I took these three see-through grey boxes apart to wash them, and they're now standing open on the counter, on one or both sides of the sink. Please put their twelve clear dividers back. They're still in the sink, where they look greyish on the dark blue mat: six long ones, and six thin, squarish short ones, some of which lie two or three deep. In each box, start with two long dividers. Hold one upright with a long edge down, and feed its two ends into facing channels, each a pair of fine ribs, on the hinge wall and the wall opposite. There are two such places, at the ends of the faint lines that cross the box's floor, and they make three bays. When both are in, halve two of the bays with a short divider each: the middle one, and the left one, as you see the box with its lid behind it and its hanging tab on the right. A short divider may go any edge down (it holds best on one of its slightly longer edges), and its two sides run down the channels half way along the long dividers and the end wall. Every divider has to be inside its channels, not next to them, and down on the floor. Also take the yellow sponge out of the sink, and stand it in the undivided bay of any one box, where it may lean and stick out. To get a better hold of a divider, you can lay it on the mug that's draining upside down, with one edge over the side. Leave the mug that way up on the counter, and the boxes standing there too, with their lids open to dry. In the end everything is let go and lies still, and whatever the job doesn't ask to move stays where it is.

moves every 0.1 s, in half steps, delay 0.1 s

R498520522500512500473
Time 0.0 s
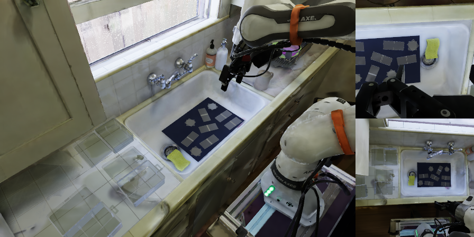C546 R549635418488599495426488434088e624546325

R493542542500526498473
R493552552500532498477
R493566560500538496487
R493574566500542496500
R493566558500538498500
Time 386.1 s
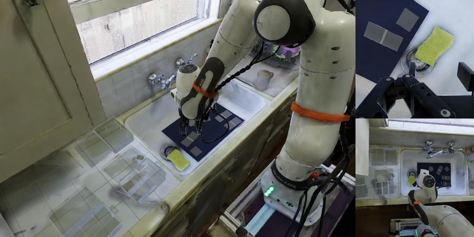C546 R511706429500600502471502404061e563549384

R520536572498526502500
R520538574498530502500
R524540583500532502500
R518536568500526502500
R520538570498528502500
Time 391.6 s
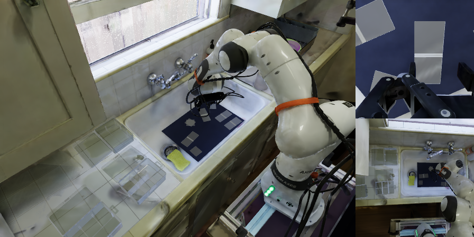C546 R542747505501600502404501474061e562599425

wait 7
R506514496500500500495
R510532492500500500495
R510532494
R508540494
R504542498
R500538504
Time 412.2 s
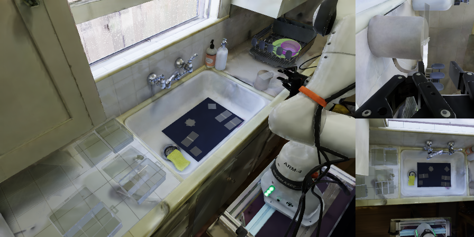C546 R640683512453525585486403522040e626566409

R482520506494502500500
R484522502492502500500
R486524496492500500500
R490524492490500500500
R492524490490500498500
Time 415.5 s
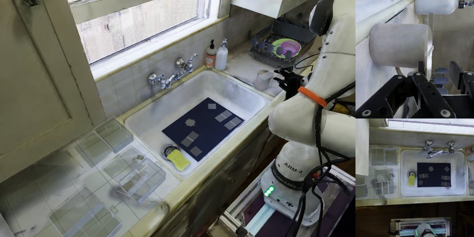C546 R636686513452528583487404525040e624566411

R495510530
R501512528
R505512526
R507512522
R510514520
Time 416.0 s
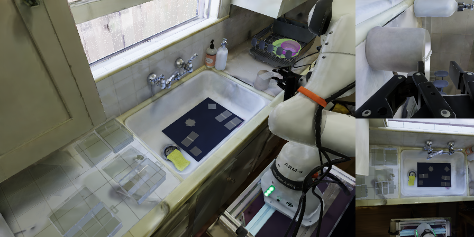C546 R634685514452528583486404524040e623566411

R510514520
R508514518
R504512514
R502508508
R502504504
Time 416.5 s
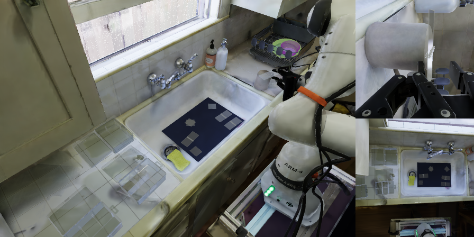C546 R635687517453528584487404525040e624568412

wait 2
R500496496
R500496496
R500496496
R500496496
R500496496
R500496496
R500496496
R500496496
R500496496
R500496496
R500496496
R500498496
R500498496
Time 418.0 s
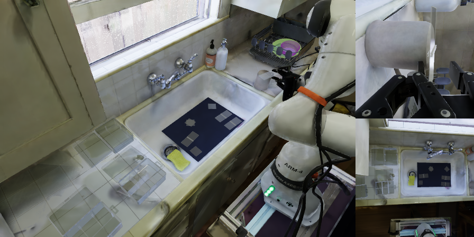C546 R635687517453528584487404525040e624568413

R498500496
R498500496
hold
hold
hold
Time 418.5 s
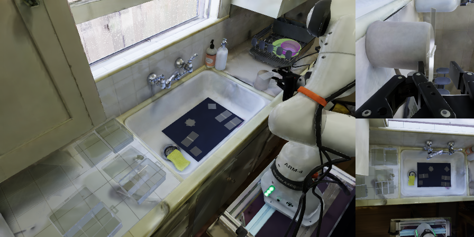C546 R635687517453528584487404525040e624568412

hold
hold
R500500500500500500460
R500500500500500500460
R500500500500500500463
R500500500500500500474
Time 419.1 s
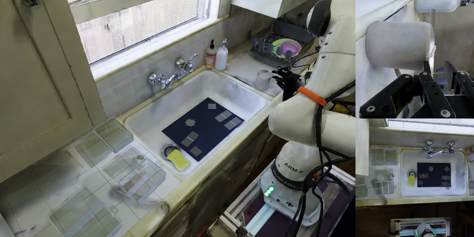C546 R635687517453528584487404525016e624568412

R500500500500500500484
R500500500500500500494
hold
hold
hold
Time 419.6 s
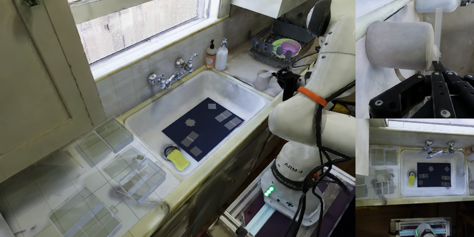C546 R635687517454528584487404525001e623567411

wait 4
R498478492
R494456484498498498499
R473444471494496496499
R449440459490492496499
R447452463490492496498
R429464460486492496499
R417474458484490496499
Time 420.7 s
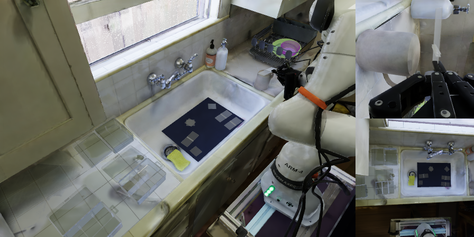C546 R630678512453531582482405526001e619559406

R405478456482488496499
R423482464484490498498
R423478466484492498498
R423478464484492498498
R415476460484490496498
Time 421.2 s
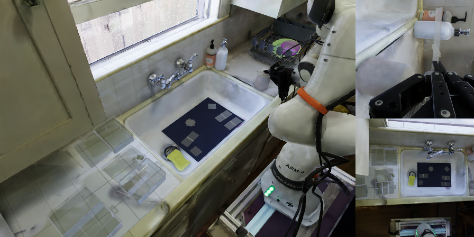C546 R616676506450540577476408532001e612552399

R427478466486490498498
R425476466486490498498
R423476464484490496498
R415476462484490496498
R427478468486492496498
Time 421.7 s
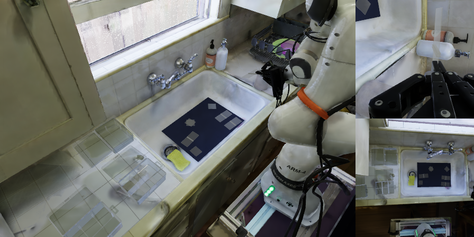C546 R604673500447546571470411536001e607547393

R423474468486492496498
R421474466486492496498
R415472462484490494498
R429476470486492496498
R427474470486492496498
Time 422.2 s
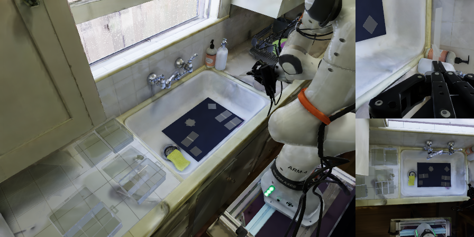C546 R588670493446555564463416540001e600542385

R423472468486492496498
R415474464486492494498
R429476470488494496498
R425476470488494494498
R423476468488492494498
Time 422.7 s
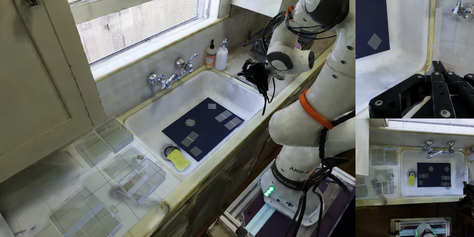C546 R575667487445561557456421543001e596539377

R413476466486492492498
R427478472488494496498
R423480472488492494498
R421482470488492494498
R413484466486492492498
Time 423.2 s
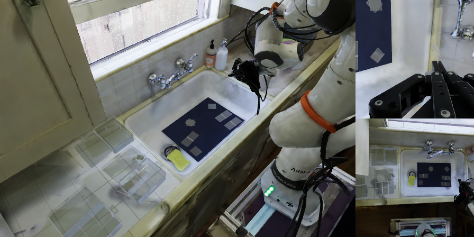C546 R562665481446568550449426544001e593538371

R427484474488494496498
R423484472488494494498
R421486470488494494498
R411488466488492492498
R425490474490494494498
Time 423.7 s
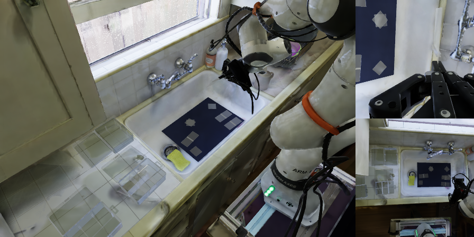C546 R550664475448573544442432545001e590537368

R421492472490494494498
R419494472490494494498
R409496468488494492498
R423494474490496494498
R417496474490496494498
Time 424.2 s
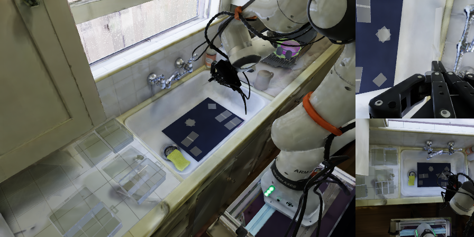C546 R536664468451579536434439544001e588537366

R413498474490494494498
R405502472488492492498
R420502478490496494498
R414508478490496494498
R411514476488496492498
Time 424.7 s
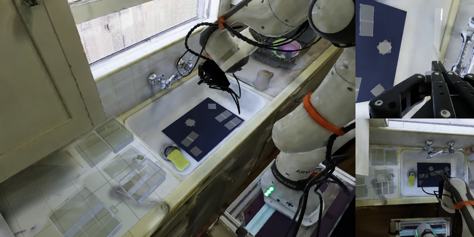C546 R523663462454583531428445542001e585537365

R401520474486494490498
R414518480488496494498
R408520480488496494498
R404520480488496494498
R394522478488496492498
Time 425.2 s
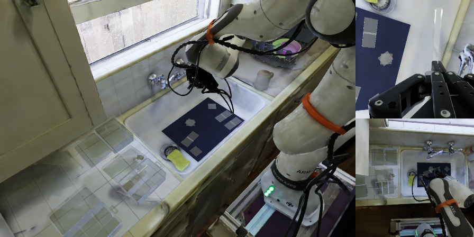C546 R512665456459588525422452540001e583538366

R408520484490498494498
R404524482490498494498
R402528480488496494498
R395530476488496492498
R410528482488498494499
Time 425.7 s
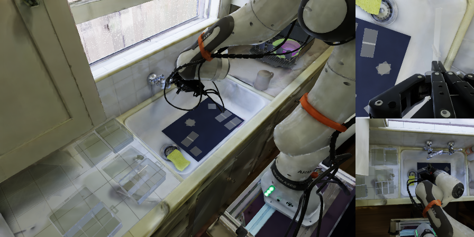C546 R499667451464591520417459537001e580539370

R410530480486498492498
R410532480486496490498
R403534476486496488498
R416530482486498490498
R414532480486498488498
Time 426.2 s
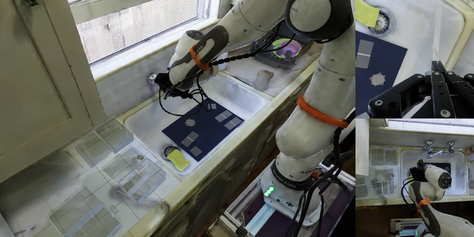C546 R485670445468593515413465533001e575542376

R412534480486496486498
R404536478488494482498
R418534484490496486498
R414536482490498484498
R414538482490498482498
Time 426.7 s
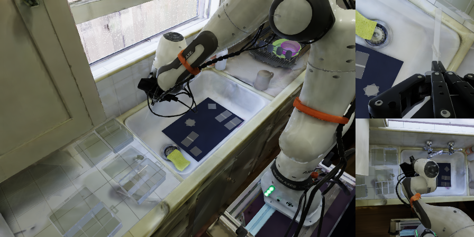C546 R471674438473596510409472529001e568546380

R406540480490496480498
R420536486492498484498
R416538486492498484498
R416542486492498482498
R408544482492496480498
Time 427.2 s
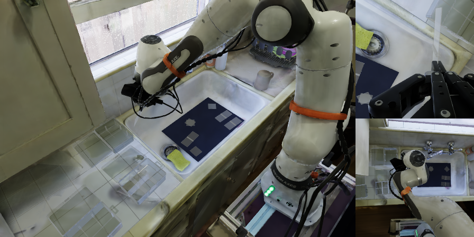C546 R458677433480598505405480525001e559551384

R422538488494498482498
R416540490496498484498
R414544494496498482498
R416544496496498482498
R406548500496500482498
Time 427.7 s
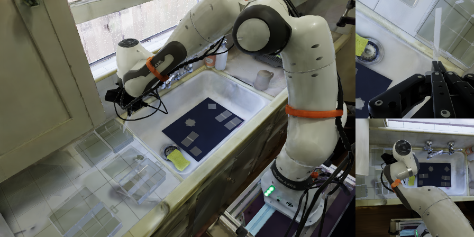C546 R444680427488599501403488519001e549560386

R404550506498500484498
R422546512500502486498
R428546520500504490498
R437544527500504490498
R443540529500506490498
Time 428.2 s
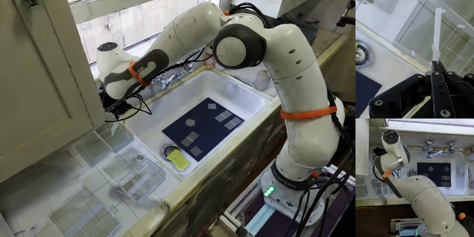C546 R431685427492600500402492517001e539571388

R457534525500506492498
R462534521502504492498
R468532519502504492498
R472530517502504492498
R474530515502504492498
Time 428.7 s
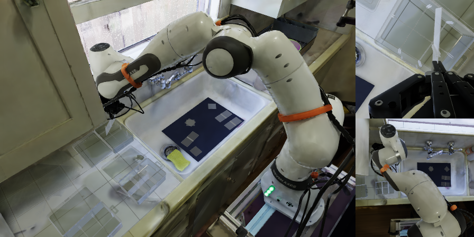C546 R425686430492600500402492518001e535578390

R476530513500504492498
R478530513500504492498
R480530514500504492498
R484530512502502492498
R488528508502502492498
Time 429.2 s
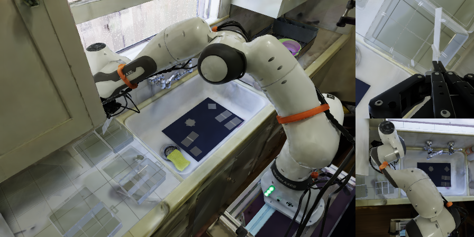C546 R421688432492600500402492518001e532583390

R494526506502502492498
R498524504502502492498
R500524504502502492498
R502524504502502492498
R498520504502502494498
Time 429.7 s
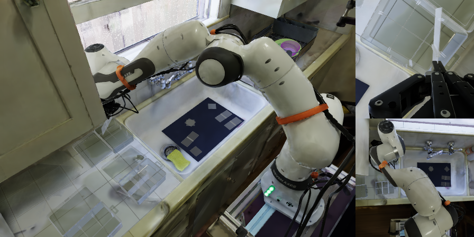C546 R421689432493600500402494518001e531586390

R494512504
R494502504
R496494504
R498492504
R502494502
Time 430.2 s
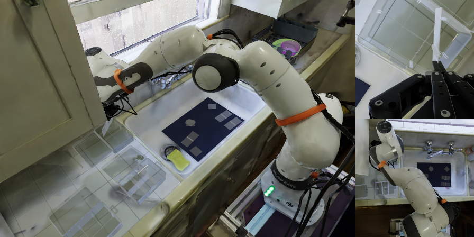C546 R420692433495600501402495519001e529589390

R502498500
R504500498
R504500498
R504500498
R504500498
R504500498
R504500498
R504500498
R504500498
R504500498
R504500498
hold
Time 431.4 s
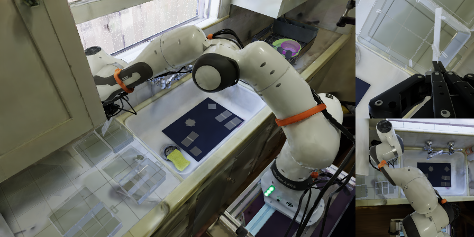C546 R420691433496600501402496519001e529589390

hold
R500496500
R500496500
R500496500
hold
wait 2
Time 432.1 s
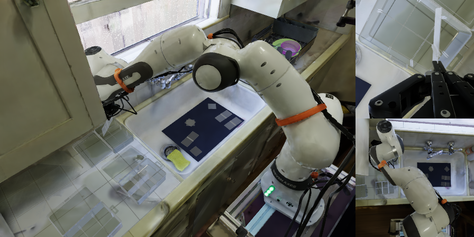C546 R420691433496600501402496519001e530589390

hold
hold
hold
hold
R500508502498502498498
R504518502498504496498
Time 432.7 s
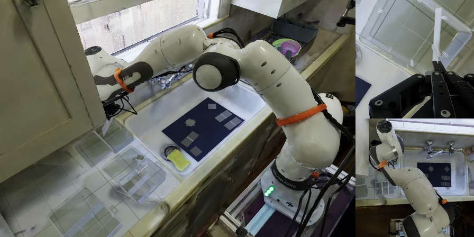C546 R421691433496600501402496519001e530588390

R506526504498504496499
R506534502498506494498
R504538502500504496498
R500538504
R496532504
R494524506
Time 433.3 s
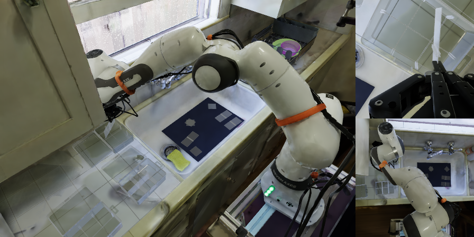C546 R422695433498600500402498521001e529589390

R492516506
R494512504502518500498
R496512502502534500498
R498512500502546500498
R500510496502552500498
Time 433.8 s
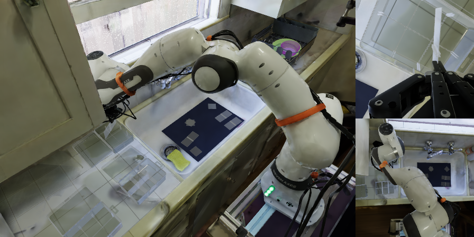C546 R423697433498600501405498533001e529590390

R502508492500554500498
R502504490500554500498
R506500490500554500498
R506498490500556500498
R504496490500540500498
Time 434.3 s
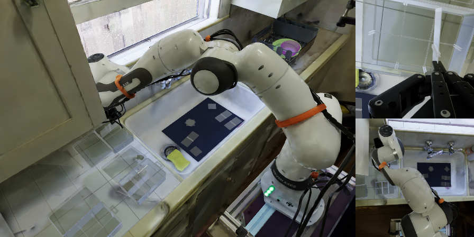C546 R424698433498600501422498562001e528589388

R502496492500524500498
R500496492500512500498
R498498494
R498498494
R498500494
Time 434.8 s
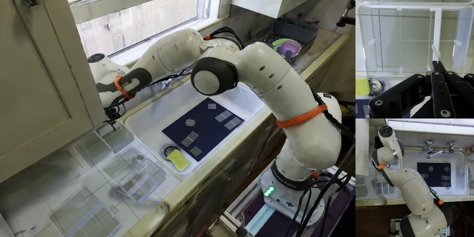C546 R424698432498600502428498570001e528588387

R498500496
hold
hold
hold
hold
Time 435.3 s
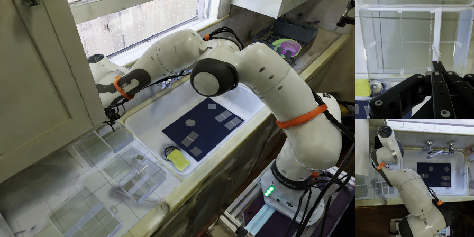C546 R424698431499600502429498570001e528588386

hold
hold
hold
R500502500
hold
hold
hold
hold
R500504500
R500506500
R500506500
R500504500
hold
hold
hold
hold
R498502502
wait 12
R496498502
R496498502
hold
hold
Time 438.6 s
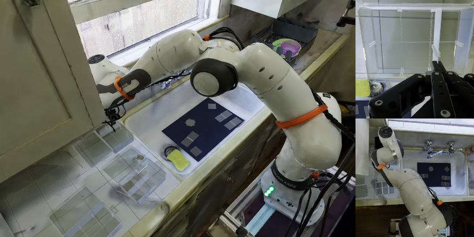C546 R424698432498600502429498570001e528588387

hold
hold
hold
hold
hold
hold
R502500498
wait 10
R504500498
R504502500
R504502500
R504502500
hold
hold
hold
hold
R502502500
R502504500
hold
hold
hold
hold
R498500502
hold
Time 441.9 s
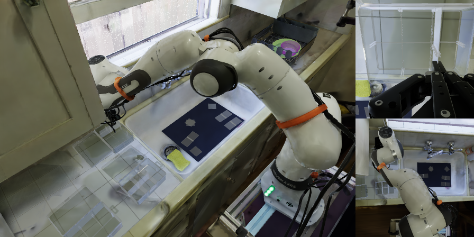C546 R425699432499600502429498570001e528589387

hold
hold
hold
hold
R498502502
R496502504
R496502504
R496502504
R496502502
R496502502
R496502502
R496502502
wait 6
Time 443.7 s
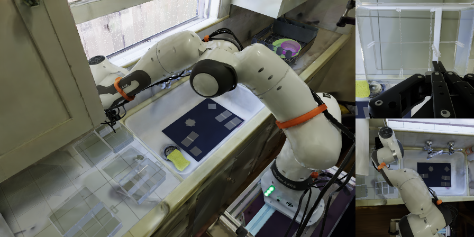C546 R424700432498600502429498570001e528589387

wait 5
R502502498
R502504498
R502506498
R502504498
hold
hold
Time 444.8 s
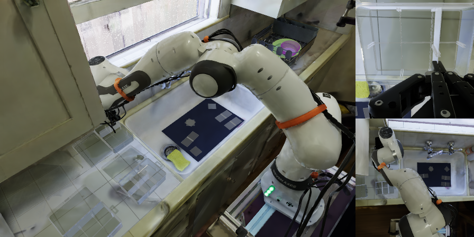C546 R424700432498600502429498570001e528590387

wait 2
R500506500
R498512500
R498516500
R498520500
R496520502
R496520502
